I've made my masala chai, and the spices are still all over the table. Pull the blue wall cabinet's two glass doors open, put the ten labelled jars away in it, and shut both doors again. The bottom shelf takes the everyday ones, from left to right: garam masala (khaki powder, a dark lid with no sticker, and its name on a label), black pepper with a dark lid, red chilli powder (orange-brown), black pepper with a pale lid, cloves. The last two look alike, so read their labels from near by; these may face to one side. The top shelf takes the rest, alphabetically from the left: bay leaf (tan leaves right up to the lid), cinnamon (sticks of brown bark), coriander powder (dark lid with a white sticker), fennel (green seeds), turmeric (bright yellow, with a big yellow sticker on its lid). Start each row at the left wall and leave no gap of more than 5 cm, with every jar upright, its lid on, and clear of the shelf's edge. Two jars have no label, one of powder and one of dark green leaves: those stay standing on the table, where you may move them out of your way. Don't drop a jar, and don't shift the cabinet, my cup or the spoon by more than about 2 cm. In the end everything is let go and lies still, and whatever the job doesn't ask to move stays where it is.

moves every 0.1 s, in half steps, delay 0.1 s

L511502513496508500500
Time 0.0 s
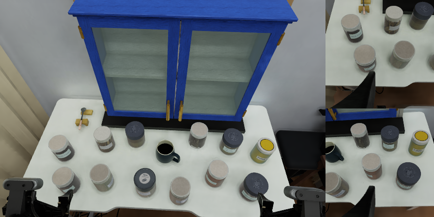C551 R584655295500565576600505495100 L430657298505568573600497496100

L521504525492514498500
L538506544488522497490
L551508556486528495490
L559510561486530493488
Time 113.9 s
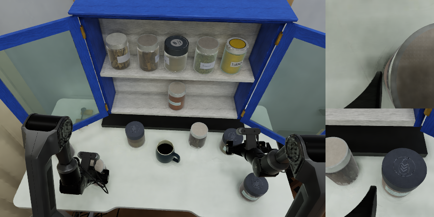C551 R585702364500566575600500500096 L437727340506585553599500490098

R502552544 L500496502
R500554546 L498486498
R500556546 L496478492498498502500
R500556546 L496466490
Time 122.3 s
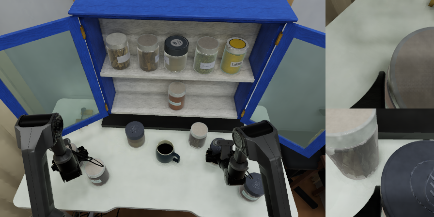C551 R569727367501563577600500498085 L405724359462568562586500552080

R502506496 L504440502510498506490
R502506496 L502438504510498506490
R502506496 L500444502508500504490
R502506496 L500452500506500506490
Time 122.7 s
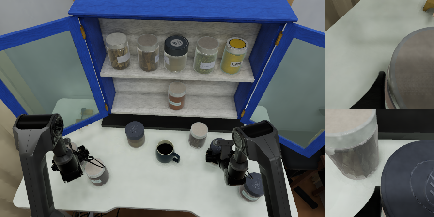C551 R569727367501563577600500498085 L407719358462567564585499553080

R502506496 L500456500506500506490
R502506496 L500458500506500506490
R502506496 L498460502506500506490
R502506496 L498460502506500506490
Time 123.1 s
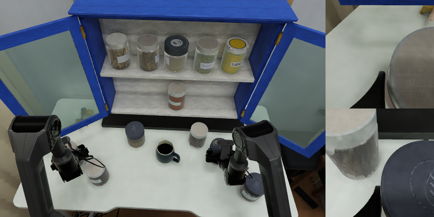C551 R569727367501563577600500498085 L407716358462567564585499553080

R502506496 L498464502506500506490
R502506496 L498468502506500506490
R502506496 L496472504506500506490
R502506496 L496474504506500506490
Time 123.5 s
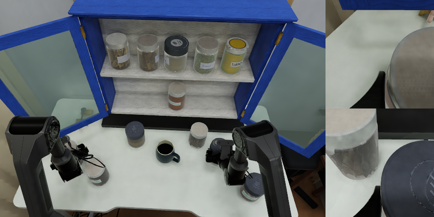C551 R569727367501563577600500498085 L408714357461567564585499553080

R502506496 L494476504506500504490
R502506496 L494476504506500504490
R502506496 L496480504504500504490
R502506496 L496486504
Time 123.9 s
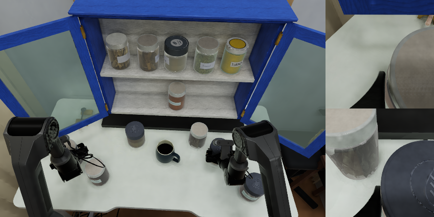C551 R569727367501563577600500498085 L408712358461565565585499552080

R502506496 L496492502
R502506496
R502506496
R502506494
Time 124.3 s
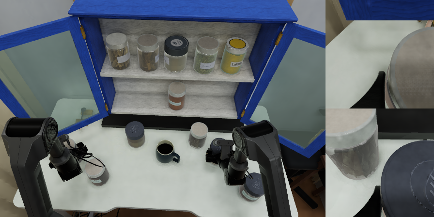C551 R569727367501563577600500498085 L407711358460565565585499553080

R502506494 L516488507504508500490
R502506496 L535476514504516498490
R500504496498500500516 L553464521508524496490
R500502498500500500516 L567458525508530496490
R500502498500500500511 L573458524506532496490
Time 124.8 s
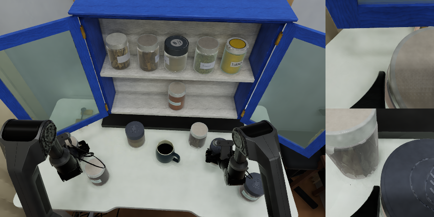C551 R569728366501564577600500498099 L413706360467562571589496545080

R500494502 L575458522506534496490
R502482496 L575460520506534498490
R504474490502502500500 L575460520506534498490
R501462486 L575458520506534498490
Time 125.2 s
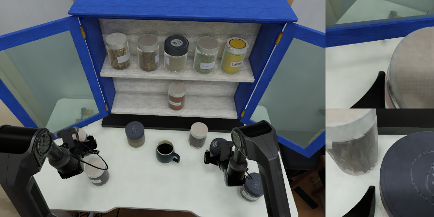C551 R569728365501565576600500498099 L424698364481559578595493529080

R501454484 L575458522506534500490
R501448482 L579464520504534502490
R501448480 L583470518502536502490
R501442476 L589484514500538504490
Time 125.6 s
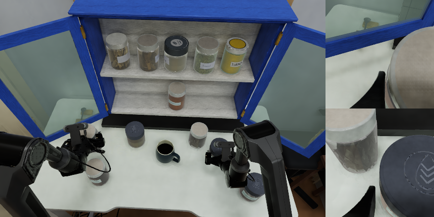C551 R569723362502564576600500498099 L435693366495558582599492512080

R501438470 L590496508498540504490
R500428462 L590504502498540504490
R500420456 L590510500498540504490
R500438466 L566510501498528504490
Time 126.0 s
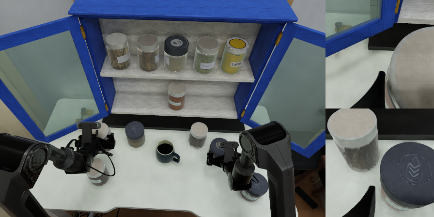C551 R569715358502564577600500498099 L447692365509558581600494493080

R506440462498502500500 L560520501498526504490
R512434455496502500500 L560528501496526504490
R514440459496502500500 L554524503496524502490
R532456458486506503500 L560528505498526504490
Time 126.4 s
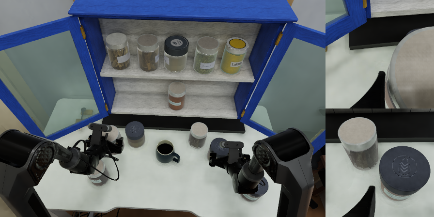C551 R570704350502566575600501496099 L457696364520561577597497477080

R548468458478508505500 L564538505496528504490
R562474453472510505500 L566554505494528506490
R565482445470510505500 L562560505496526506490
R559484439470506503500 L546568506498518504490
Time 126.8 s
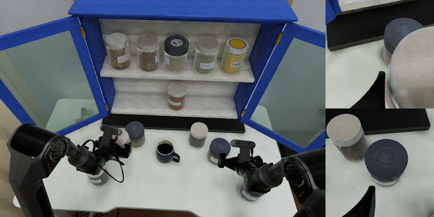C551 R578699344505575566599505488099 L466704363528565571593499464080

R557484435472506503500 L532574508500512502490
R555484431474504501500 L520576509502508500490
R553486429474504499500 L514574509504506498490
R545486430476502499500 L512560509504504498490
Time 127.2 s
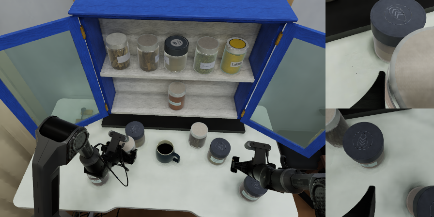C551 R587697334505585553598505482099 L468717363530566569592500460080

R537488436480502499500 L511546512
R529490445484500497500 L509534512
R518492461490498496500 L508522510
R514492467492500496500 L506516508
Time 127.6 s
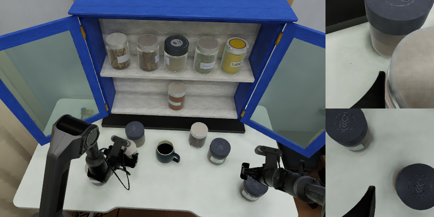C551 R592696327506589545598504480099 L469723363530566569591501459080

R515492471494502498500 L506514508
R517492471494504498500 L506514508
R515494473 L506512508
R513494475496502498500 L506510508
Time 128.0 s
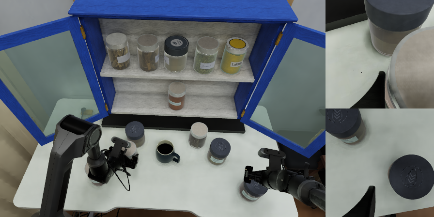C551 R594695323507591541597503478099 L469725363530566569591501459080

R511494475 L506510508
R511494477496502498500 L506512508
R509494480 L506514506
R507496484 L504514504
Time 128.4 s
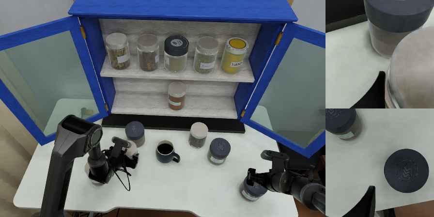C551 R595695320507592538597502477099 L469725364530564570591501459080

R506496490 L504514502
R504496492 L502514500
R502496492 L502514500
R502496492 L502514498
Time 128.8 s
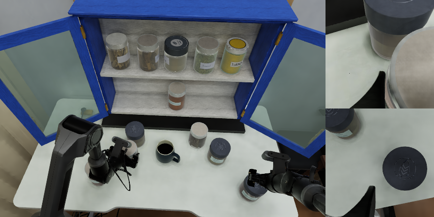C551 R596695320508592538597502476099 L469725365531564571591501459080

R502496492 L502514496
R502498494 L500514494
R502500496 L498512494
L498512492
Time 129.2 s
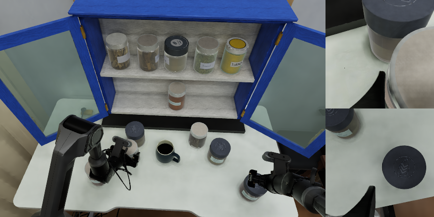C551 R596694319508592538597502476099 L470725365532563571591500459080

L498512492
L498512492
L498512492
R502518506498498498500 L498508496498500500521
R505536512498496496500 L500504498500500500521
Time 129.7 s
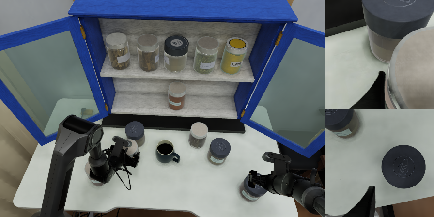C551 R596695319508592538597501477099 L470726365532563571591500459084

R505556518 L500502498500500500516
R505570522 L502490504
R505576526504502500500 L498480500
R503576528504504506500 L494472492502498500500
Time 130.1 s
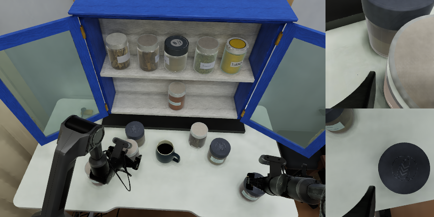C551 R598706320510593535597498478099 L470727364531564570591500459099

R501576530506504506500 L491460486
R501578528504502504500 L491452484
R505574528506502500500 L491448480
R507570530506502498500 L491446478
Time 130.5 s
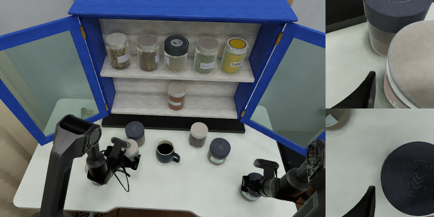C551 R597719322507594535598501478099 L469722362532564570591500459099

R509558530508502498500 L489440473
R507548528508504498500 L487434471
R505528520506502498500 L482424465
R505514516 L480418459
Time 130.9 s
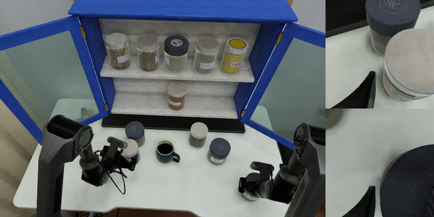C551 R598727325508593536597501477099 L467713357532564570591500459099

R505506512 L484432465500498500500
R504504510502502498463 L482434461
R502504510502502498463 L480432455498500500500
R502504508502502500476 L484444465
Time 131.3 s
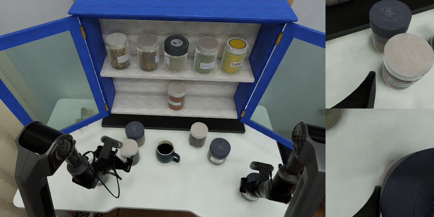C551 R598727325508593537597501477086 L464702351532564570591500459099

R502502508502502500477 L489468479
R502502506502502500477 L496484490
R502502506502502500491 L498488496
R502502504502502500491 L498490496
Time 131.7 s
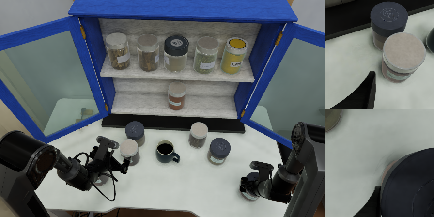C551 R598727326508592537597501477086 L463700349532566569591499459099

R502502502500502500491 L498490496
L498490496
L498490498
R500494500 L500494500
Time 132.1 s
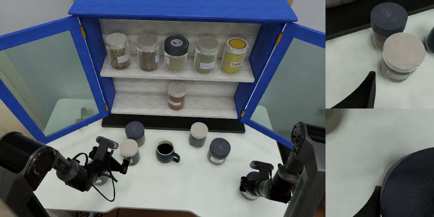C551 R598727327508592538597501477086 L463699348532565569591499459099

R500484498
R500468498
R500454498
R500438500
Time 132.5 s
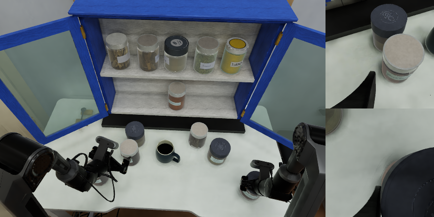C551 R599724327509592537597500477086 L463699348532565569591499459099

R498434498
R498442494
R498452490
R495460488
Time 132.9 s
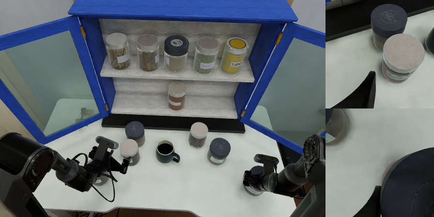C551 R599715328509592538597500476086 L463699348532565569591499459099

R496466490
R496470492
R498474494
R498474498
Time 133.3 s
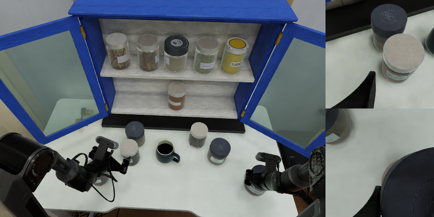C551 R598711326509593537597501476086 L463699348532565569591499459099

R500474500
R500472502
R500476502
R500482502
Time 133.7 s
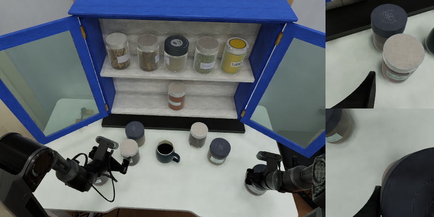C551 R598708326508593536597501476086 L463699348532565569591499459099

R500488502
R502490502
R502490504
R502490504
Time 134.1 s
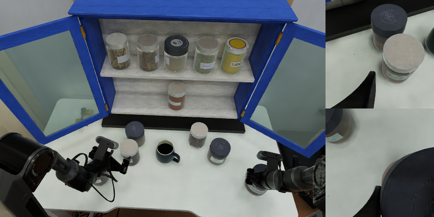C551 R598708326508593536597501476086 L463699348532565569591499459099

R500492502
R500494502
hold
hold
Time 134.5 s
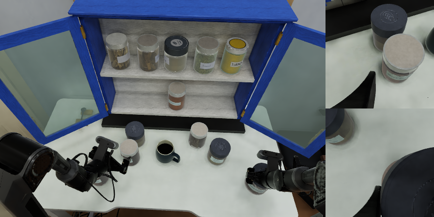C551 R598707326509592537597500477086 L463699348532565569591499459099

hold
hold
R482500503500490500490
R464500506500482500490
R440502507500472500490
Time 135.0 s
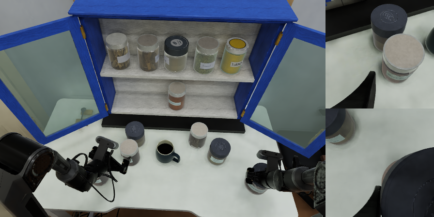C551 R596706327507592537598500480086 L463699348532565569591499459099

R424502506500464500490
R420504500500462500490
R422508496500464502490
R444534493500476502490
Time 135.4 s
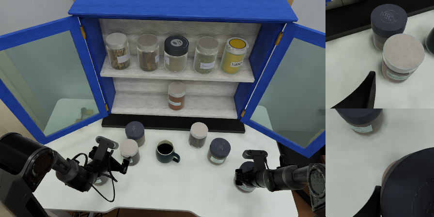C551 R584707328500593538600500501086 L463699348532565569591499459099

R466562494502486502490
R486576493500494500490
R496572494
R500556496
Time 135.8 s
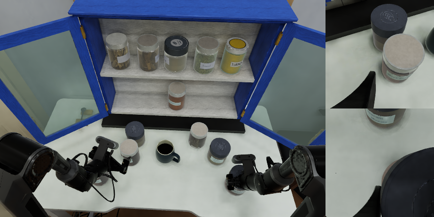C551 R580717328496593538600501507086 L463699348532565569591499459099

R502548494
R502540492
R502534492
R502528494
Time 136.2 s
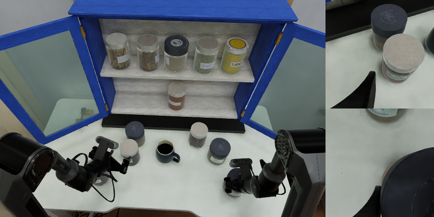C551 R580723328496592538600501507086 L463699348532565569591499459099

R502518494
R502516496
R502518498
R502522498
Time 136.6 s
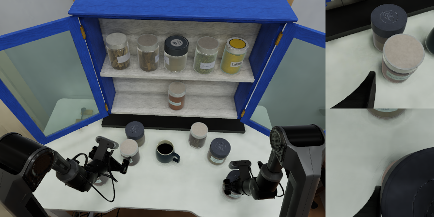C551 R580726327496593538600502507086 L463699348532565569591499459099

R502522498
R502516498
R502510498
R502510492
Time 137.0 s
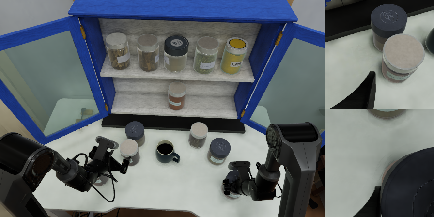C551 R580727328496592539600502507086 L463699348532565569591499459099

R502510492
R502510492
R502510492
R502510492
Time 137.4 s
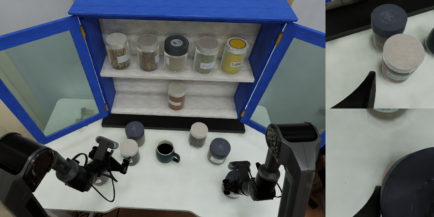C551 R580727328496592540600501507086 L463699348532565569591499459099

R502510490
R502510490
R502506494498500498515 L521498511502504500500
R502502498500500500515 L541498522506508500500
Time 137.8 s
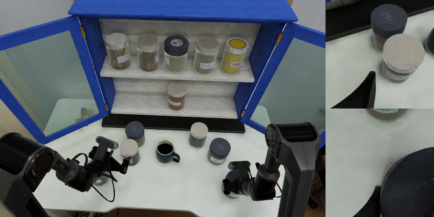C551 R579727328496592540600501507089 L463699348532565569591499458099

R502500498500500500511 L562498535508510498500
L570500543508512498500
R502492492498500500500 L576498546510510498500
R499482486496498500500 L576500544510510498500
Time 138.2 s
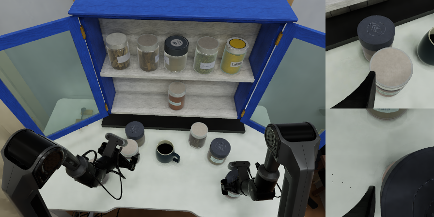C551 R579727328496592540600501507099 L474698354538561570588500452099

R501472486 L578502542508510498500
R501470482 L578500540508508496500
R503468474 L580500536508508496500
R503466472494500498500 L582504530508508498500
